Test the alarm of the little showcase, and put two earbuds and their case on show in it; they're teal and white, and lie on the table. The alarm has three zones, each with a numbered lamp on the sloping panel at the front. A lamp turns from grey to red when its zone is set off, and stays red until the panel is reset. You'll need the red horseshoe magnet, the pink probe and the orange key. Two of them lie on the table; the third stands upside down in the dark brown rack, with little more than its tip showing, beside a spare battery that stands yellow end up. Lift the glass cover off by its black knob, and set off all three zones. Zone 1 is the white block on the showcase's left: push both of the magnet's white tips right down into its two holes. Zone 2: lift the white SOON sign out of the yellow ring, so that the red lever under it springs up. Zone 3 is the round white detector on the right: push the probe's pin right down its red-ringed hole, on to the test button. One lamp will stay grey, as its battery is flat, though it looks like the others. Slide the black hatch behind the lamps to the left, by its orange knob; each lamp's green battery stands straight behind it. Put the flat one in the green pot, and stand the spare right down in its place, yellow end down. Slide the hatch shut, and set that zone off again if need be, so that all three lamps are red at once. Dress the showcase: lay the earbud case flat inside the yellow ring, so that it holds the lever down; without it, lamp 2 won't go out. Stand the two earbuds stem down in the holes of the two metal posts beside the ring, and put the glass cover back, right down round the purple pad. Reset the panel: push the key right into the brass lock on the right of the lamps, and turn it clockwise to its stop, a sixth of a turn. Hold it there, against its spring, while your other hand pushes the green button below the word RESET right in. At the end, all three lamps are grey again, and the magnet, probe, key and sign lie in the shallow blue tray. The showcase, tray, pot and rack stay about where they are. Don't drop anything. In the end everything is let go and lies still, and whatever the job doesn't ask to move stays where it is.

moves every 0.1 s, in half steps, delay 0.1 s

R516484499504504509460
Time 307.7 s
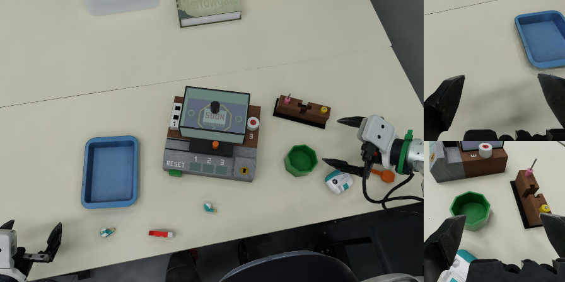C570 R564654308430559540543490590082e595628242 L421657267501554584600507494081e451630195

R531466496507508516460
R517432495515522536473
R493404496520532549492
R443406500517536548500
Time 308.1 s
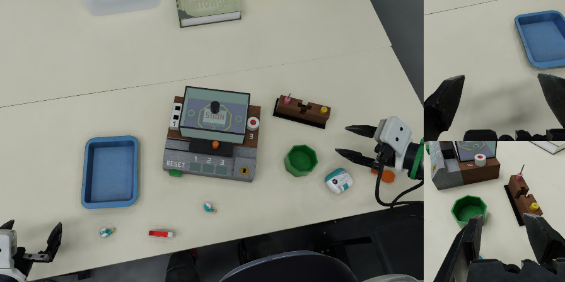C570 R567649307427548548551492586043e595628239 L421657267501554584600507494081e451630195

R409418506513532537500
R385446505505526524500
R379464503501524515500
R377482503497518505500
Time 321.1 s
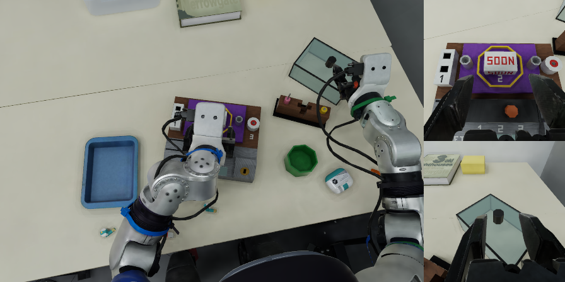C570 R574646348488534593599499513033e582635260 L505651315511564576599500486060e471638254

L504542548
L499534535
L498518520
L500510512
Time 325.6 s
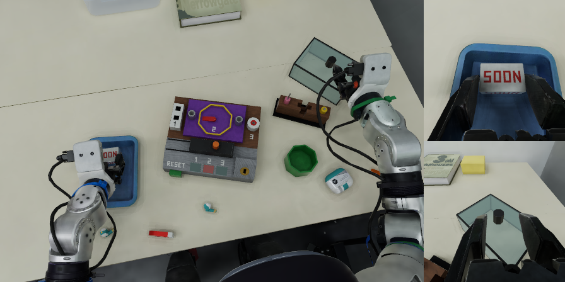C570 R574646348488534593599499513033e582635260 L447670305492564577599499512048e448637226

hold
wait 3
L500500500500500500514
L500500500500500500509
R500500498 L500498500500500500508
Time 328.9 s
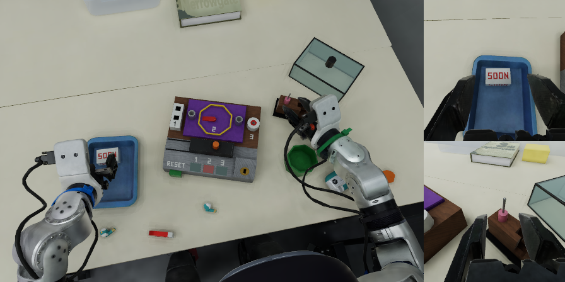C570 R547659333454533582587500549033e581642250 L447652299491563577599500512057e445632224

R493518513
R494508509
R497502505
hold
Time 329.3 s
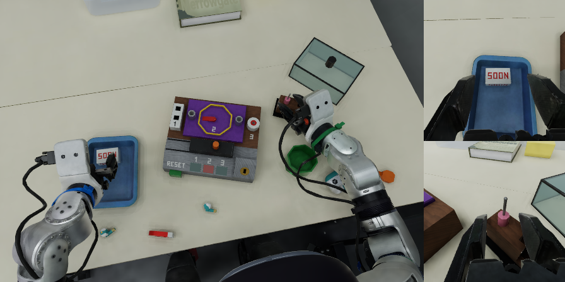C570 R546662336454535581587500550033e579642253 L447652299491563577599500512057e445632224

hold
hold
hold
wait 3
R500500500500500498467 L500500500500500500473
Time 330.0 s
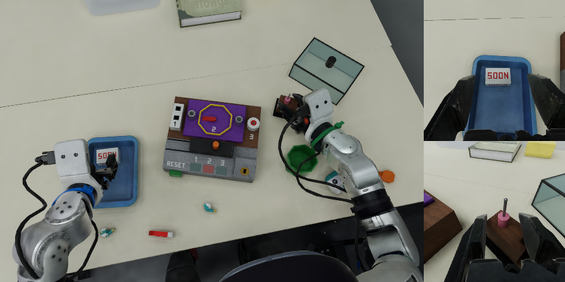C570 R545662336453535581587500550033e579642254 L447652299491563577599500512057e445632224

R500500500500500498467 L500500500500500500473
R500500500500500500480 L500500500500500500484
R500500500500500500490
R500500500500500500490
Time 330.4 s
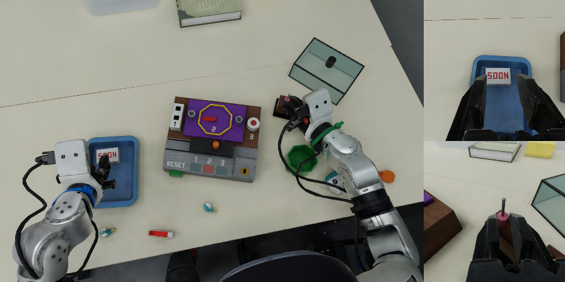C570 R545662336454535581587500550011e579642254 L447652299491563577599500512030e444632224

R500500500500500500490
hold
R500492500 L509494498498508491500
R500486500 L517490497497518485500
R500474500 L538474492494536470500
R500464500 L550460488492546460500
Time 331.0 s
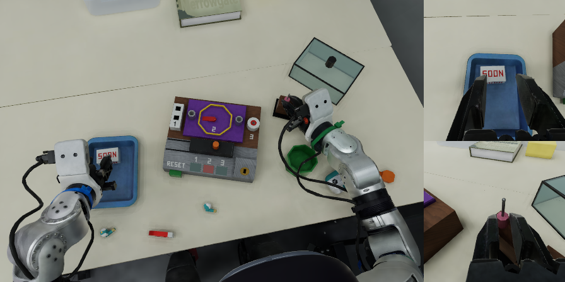C570 R545662336453536581586499550011e579641254 L449652298497565576600495507030e444631224

R500460500 L563450482490552451500
R500460500 L568450477488552449500
R500462500 L573454474487552446500
R500462500 L573456472484550448500
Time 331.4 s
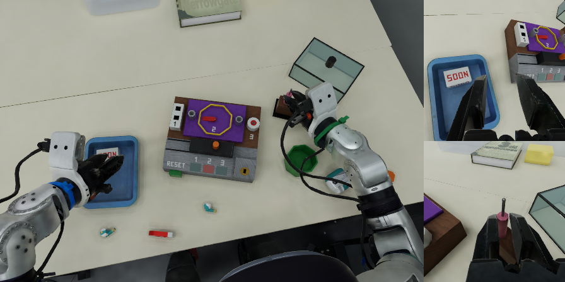C570 R545655336453536581586499551011e581640255 L460643296541563566591466476030e440622227

R498462500505500497490 L575458473482550447500
R496462499509498494490 L579460473482548447500
R484458489527490479490 L584470477482546447500
R472454478541484468490 L588476481484542448500e512498541
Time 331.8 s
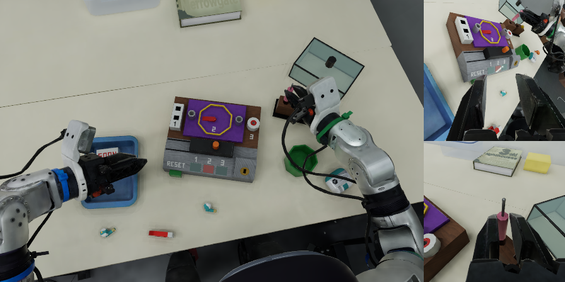C570 R544649335453534581585494552011e582638255 L474634292577548543564437455030e439618233

R456456458559474453490 L568486488487530463500e510502531
R444460445564470446490 L550490494491518474500
R438464436571466443490 L529492498497510485500
R435470431571464445490 L512492500500504492500
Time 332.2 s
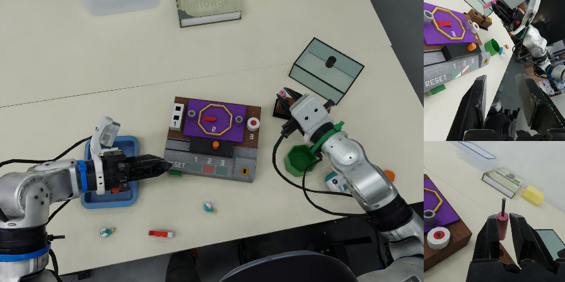C570 R537642329448521583570455555011e586636252 L485633290591533526542423452030e441619238

R433480427571462445490 L502490502
R433484427569462445490 L499492504
R434490425568462447490 L500492502
R436496423566464446490 L502492502e495488497
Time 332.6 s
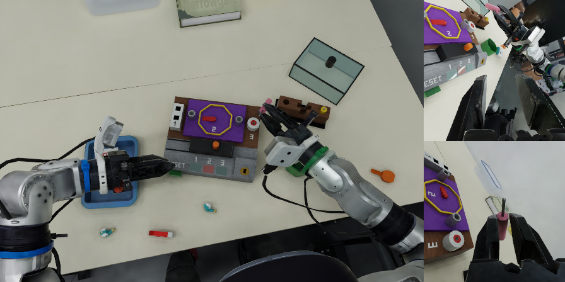C570 R526638317435507575537416540011e590633250 L486633289592531524540422452030e441619239

R436498425568464447490 L500492502e495486497
R435498427568464449490 L500494502
R439502432568466449490
R439506432568466449490
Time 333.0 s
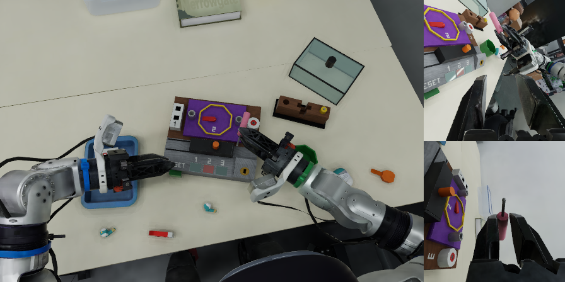C570 R514636305420503561502400507011e590631253 L486632290592531525539422451030e441618239

R437510432568466447490e484510519
R434512433568464447490e479512524
R433512439565466452490
R434514445563468454490
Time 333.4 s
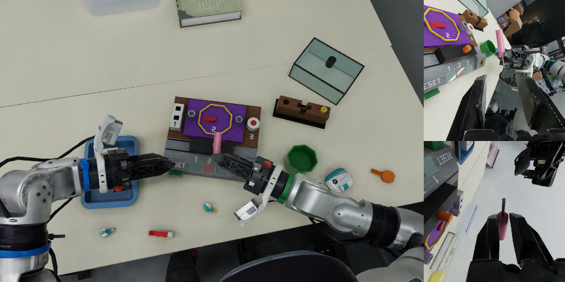C570 R502637293410508544475410464011e588631257 L486632290592531525539422451030e441618239

R451516459546476467490
R465514472530484475490
R484512487513492488490
R491506494505496495490
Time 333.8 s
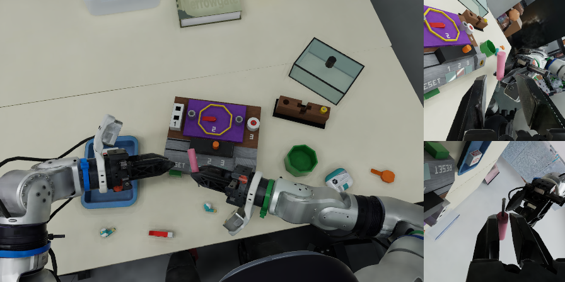C570 R494639287407515533466429439011e583632262 L486632290592531525539422451030e441617239

R500504500
hold
hold
hold
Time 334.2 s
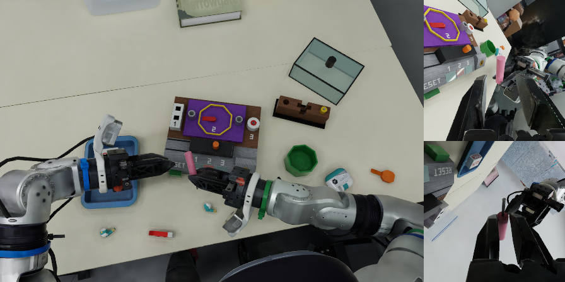C570 R493639286407516532466430437011e583632263 L486632290592531525539422451030e441618239

hold
L529508508502498500500
L556518514505498503500
L559514512
L541510509
L521506506
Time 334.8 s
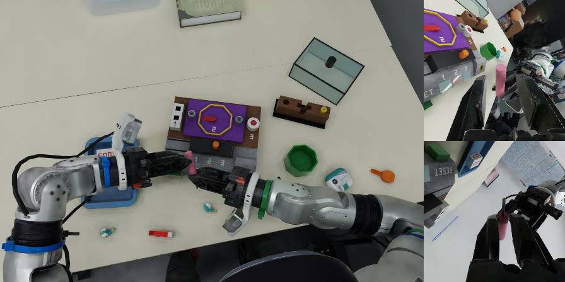C570 R493639286407516533466430437011e583632263 L493634292591532526541424450030e443621241

L516506503
L510504500
L509502498
L507502497
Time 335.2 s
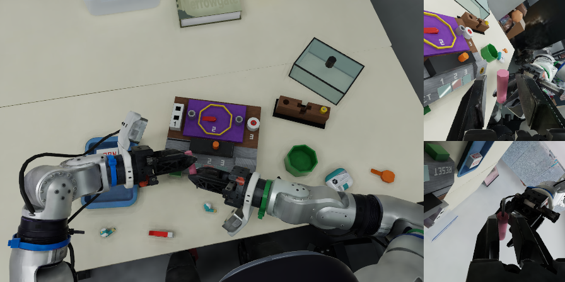C570 R493639286407516533466430437011e583632263 L495635293591532527541424450030e444622241

L507502497
L505502497
L505502497
L504502499
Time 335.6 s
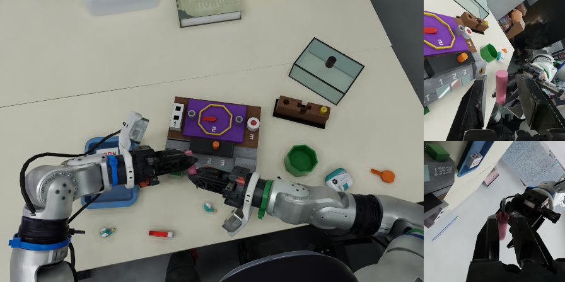C570 R493639286407516533466430437011e583632263 L495634293591531527541424450030e444622241

L502502498
hold
hold
hold
L500500500498500498470
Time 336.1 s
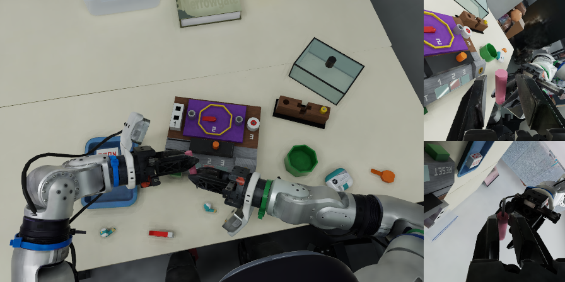C570 R493639286407516533466430437011e583632263 L496635292591531526541424450030e444623241

L500500500500500498470
L500500500500500500484
L500500500500500500489
L500500500500500500489
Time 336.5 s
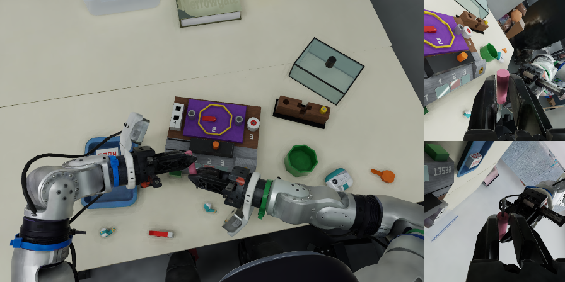C570 R493639286407516533466430437011e583632263 L495635293591531527541424450011e444623241

L500500500500500500489
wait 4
R500500500500502500514
R500500498500502500514
R502500498500500500511
R501498496
R509496494
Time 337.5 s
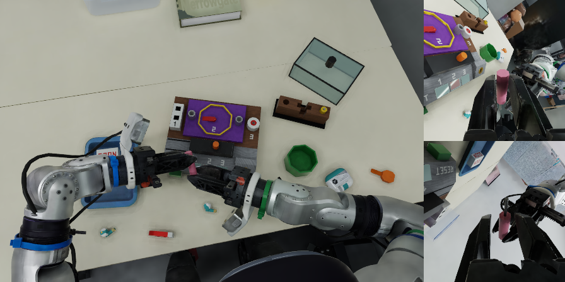C570 R494639286407516534465430438024e583632262 L495635292591531526540423450011e444623241

R516496491
R533492487 L490500500498502498490
R542488484 L479500502496504497490
R547466512492514511500 L458502508493508496490
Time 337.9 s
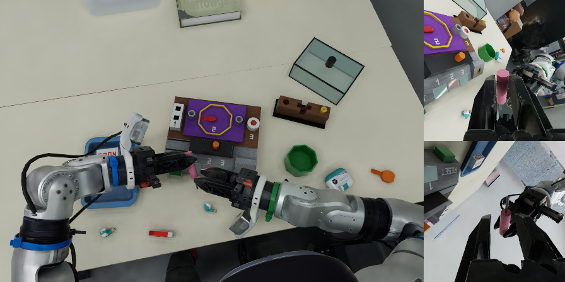C570 R498639285407517533465431437024e586630261 L495634292592529525538422450011e444622242

R541446541481526521500 L442500513491510496490
R545434567464540535500 L450498537498508498490
R557438579450544543500 L461496559508506502490
R562452576438542551500 L503498572527494510490
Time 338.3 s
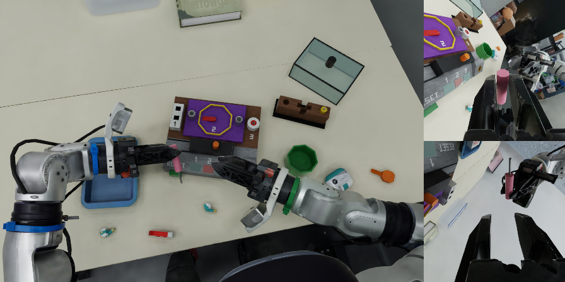C570 R506631292412511546466419453024e591626257 L489632296595525519531420448011e445618246

R561462570434536554500 L534502570537484518490
R558478557431528557500 L558498563549476520490
R555488548429522555500e512500472 L571486560555474520490
R555498542427516554500e510502469 L579488553559470522490
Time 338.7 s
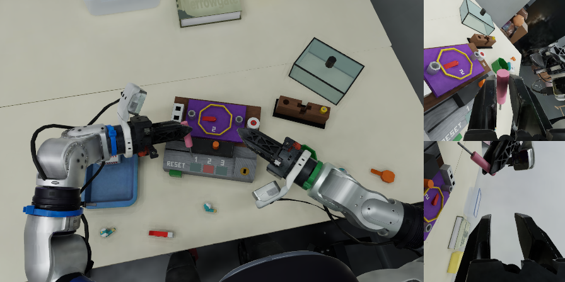C570 R516626302420506560489401495024e594624253 L495634307590530532544436437011e449621251

R554498536427512556500 L585486552560470525490
R555504530423508556500 L592492548562466527490
R556508526421508555500 L594500548565464532490
R559516518420506553500 L592510538561466531490
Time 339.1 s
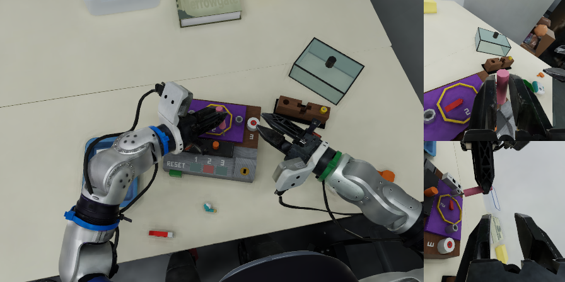C570 R525628308422510562521411540024e596624248 L511635315578527557563465430011e456631251

R560520515418504550500 L589514533557468530490
R564526507417502548500 L565512522542476523490
R567530502415500546500 L549508512529484516490
R571538494419500538500 L521514506516492511490
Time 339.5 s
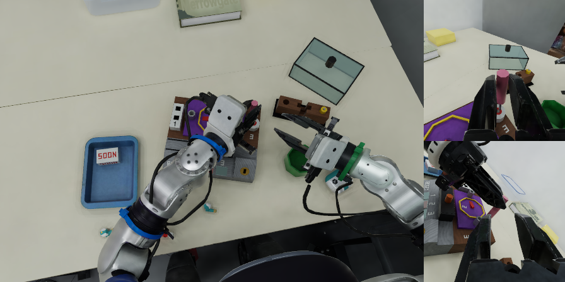C570 R535634309420518557542450576024e597623244 L526638320564519575577494436011e467638251

R571540490424498533500 L514518501509498506490
R557534491444500523500 L506512499
R544526495462500515500 L506504499
R527512497482500507500 L507498497
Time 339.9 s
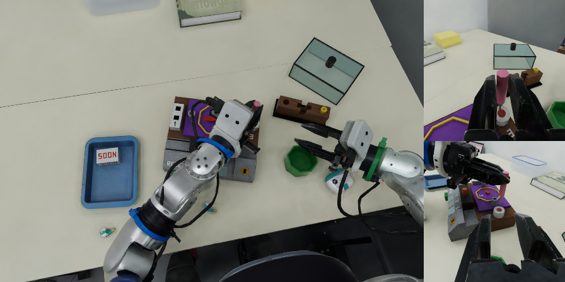C570 R544641307415525547546490588024e599621242 L527640321560518578579499439011e469639251

R518504502491502502500 L507498497
R509500504 L507498495e509506496
R507498506 L507498495
R507496506 L505496497
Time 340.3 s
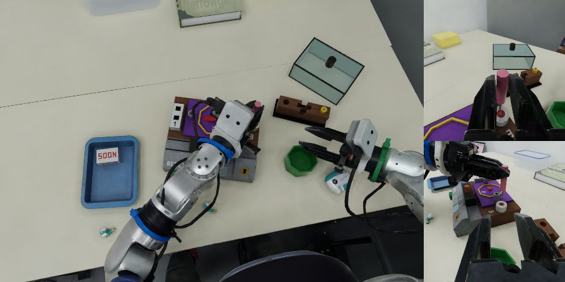C570 R546643306414526544546499589024e599620242 L527641321561517577579499438011e469640251

R507496504 L502496500
R507496504
R505500503
hold
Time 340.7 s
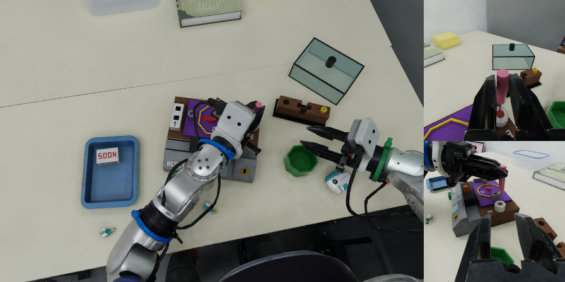C570 R547643307415526545546499589024e599620242 L527640320561517578579500438011e470640251

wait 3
L498502500
L496504497
L496508497
L496514497
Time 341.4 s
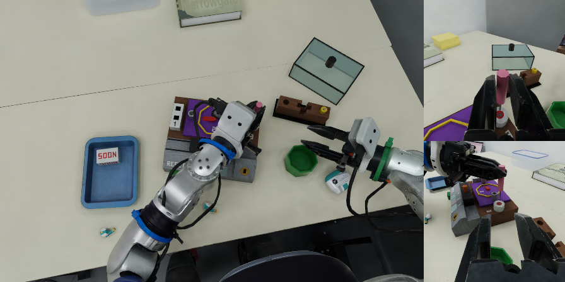C570 R548643307415526545547499588024e599620242 L528640320561517577578501438011e470640251

L498516498
L498518498
L498516498
L500512498
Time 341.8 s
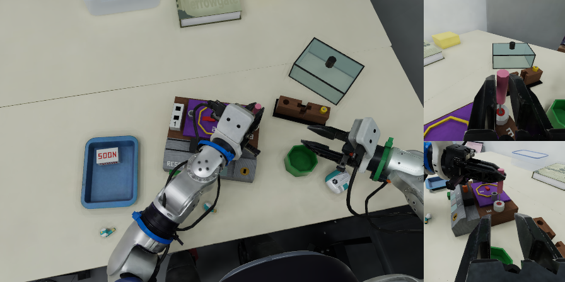C570 R548643307415526545547499588024e599620242 L527642320561517578579501438011e470641250

L500512498
L500514498
L501514496
L501516496
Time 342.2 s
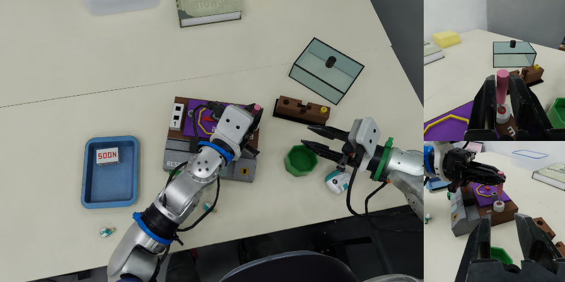C570 R548643307415526545547499588024e599620242 L527644321561517578579501438011e470641249

L501520496
L500522498
L500522498
L500520498
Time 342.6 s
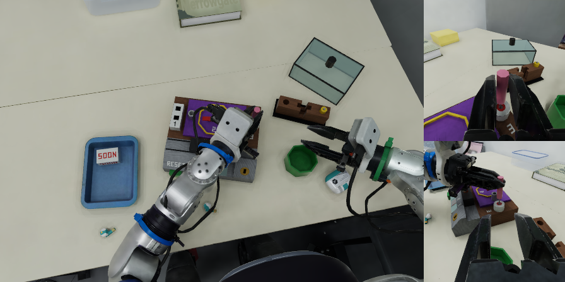C570 R548643307415526545547499588024e599620242 L527646320561517577578501438011e470642249

L500520498
L500514498
L498512498
L498510498
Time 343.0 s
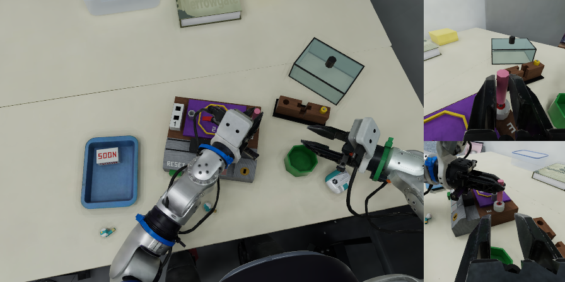C570 R548643307415526545547499588024e599620242 L528647320562516577578501437011e471642248

L498508498
L498508498
L498510498
L498508498
L498508498
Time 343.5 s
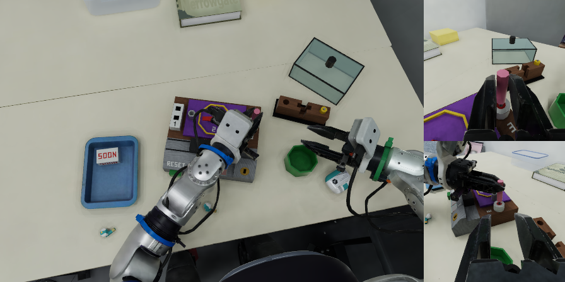C570 R548643307415526545547499588024e599620242 L527647320561516577578501438011e471642248

L498506498
L500506498
L500506498
L500506498
L500506498
L500506498
L500504498
L498504498
L498504500
L500504500
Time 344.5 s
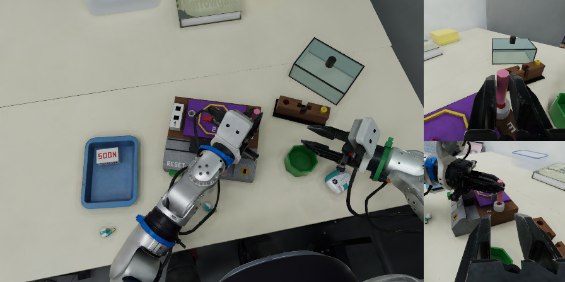C570 R548643307415526545547499588024e599620242 L527647320561516578579501438011e471643248

hold
L498498500
L498490500
L500478500
L498466502
L498454502
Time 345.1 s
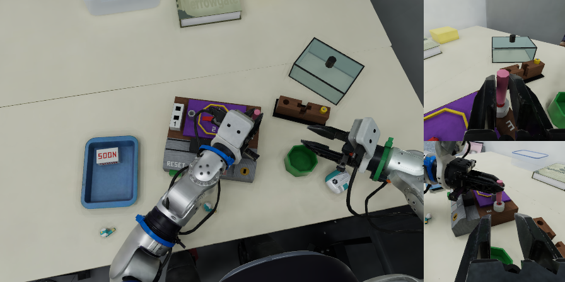C570 R548643307415526545547499588024e599620242 L527647320561518577579501438011e470642248

L500444502
L483438503503500495490
L465436503502498492490
L422434494495496493490
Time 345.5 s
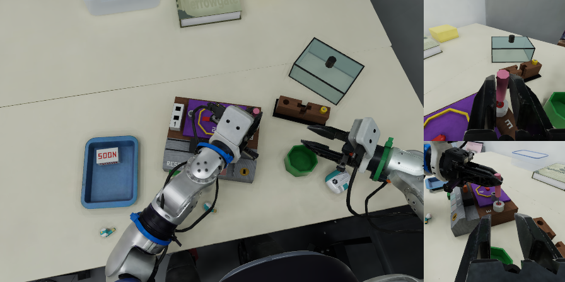C570 R548643307415526545547499588024e599620242 L525644319561522576578500438011e468640249

L393432486489494492490
L370436475483492494490
L363446470479490494490
L362460465474488497490
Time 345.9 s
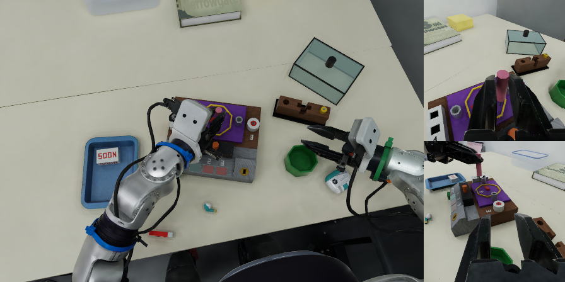C570 R548643307415526545547499588024e599620242 L505639316556532576582494443011e456635245

L360468465474484499490
L360478465469482500490e448450465
L358488466467478503490e456446468
L355504468462474506490
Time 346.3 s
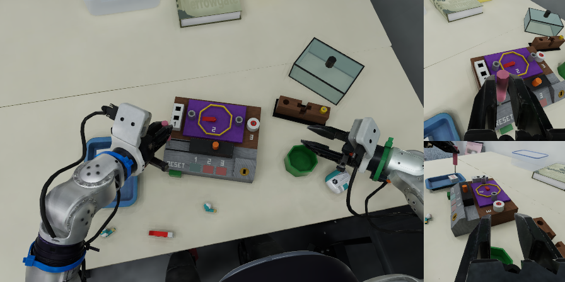C570 R548643307415526545547499588024e599620242 L480639308547551572587485453011e445627238

L355514468457472510490
L367528470455470509490
L371544471452466513490
L385566472454464517490
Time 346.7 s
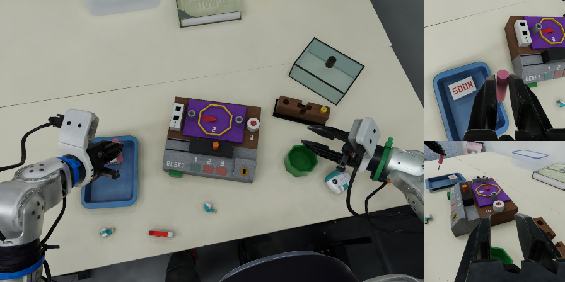C570 R548643307415526545547499588024e599620242 L457645301533574558594480472011e440617236

L395576474455466519490
L426570483466472515490
L448560493479480512490
L473542505494488507490
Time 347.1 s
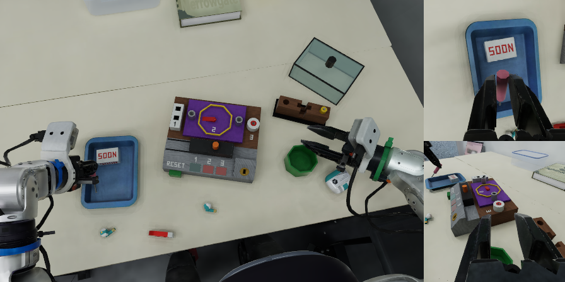C570 R548643307415526545547499588024e599620242 L443658296518590540598484493011e440615239

L481526514505494505490
L490512520510498502490e500498500
L490502520510498502490e498492500
L490498518508498502490
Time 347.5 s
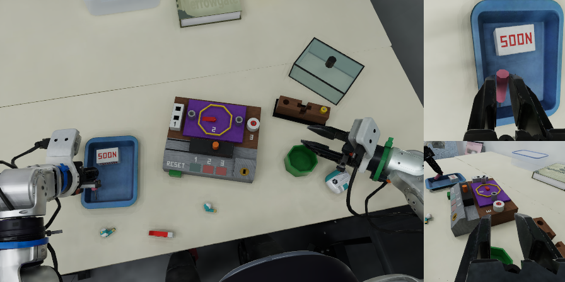C570 R548643307415526545547499588024e599620242 L441666294515593535599485497011e441617240

L491494514507498504490
L489490512507498504490
L489490512507498504490
L489490512508496502490
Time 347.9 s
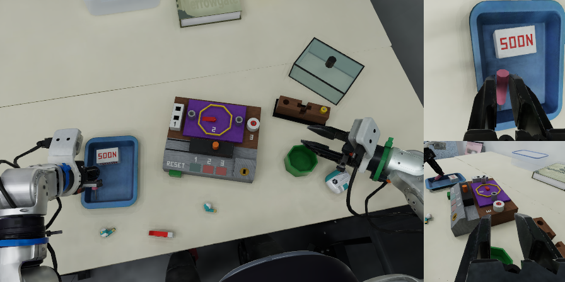C570 R548643307415526545547499588024e599620242 L441667295515592535599486497011e441616240

L489490512508496502490
L491490512508498502490
L494490511
L498492508
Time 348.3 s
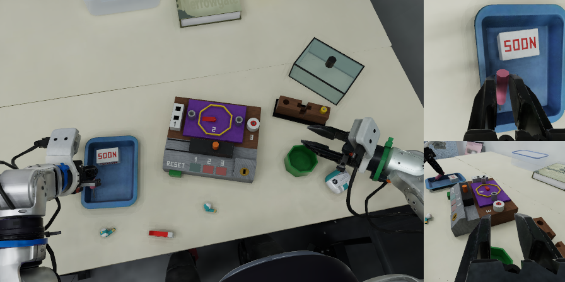C570 R548643307415526545547499588024e599620242 L440667296513592537599487498011e441616240

L499494504
L501494504
L501494504
L502496502
L502496502
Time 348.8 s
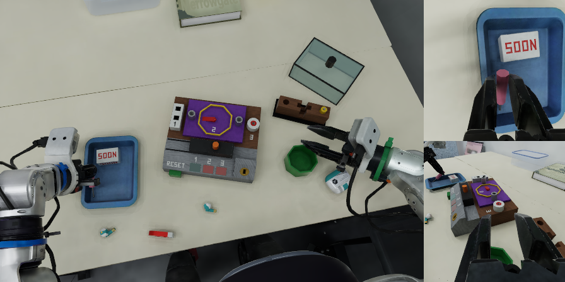C570 R548643307415526545547499588024e599620242 L440666296513592538599487498011e441616240

L502496502
hold
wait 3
L500500500500500500516
L500500500500500500516
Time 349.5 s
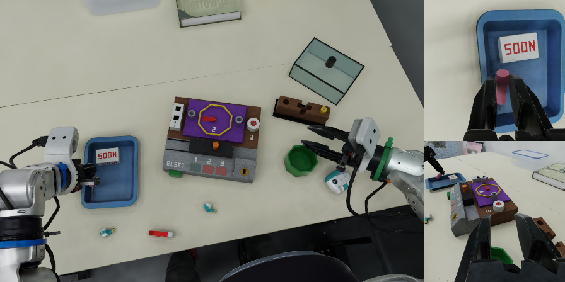C570 R548643307415526545547499588024e599620242 L440666296513591538599487497012e441616240

L500498500500500500513
hold
L498490498
L498480498
